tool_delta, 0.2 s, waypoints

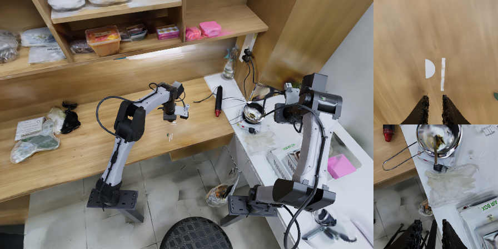R 371 595 431, 1 89 47, 100 3 -6, 20. L -66 875 604, 2 100 5, 1 5 -100, 15. Camera 917, 2 84 55, 100 -3 0

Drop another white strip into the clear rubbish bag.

R499499500500499499499 L494512546490495500499
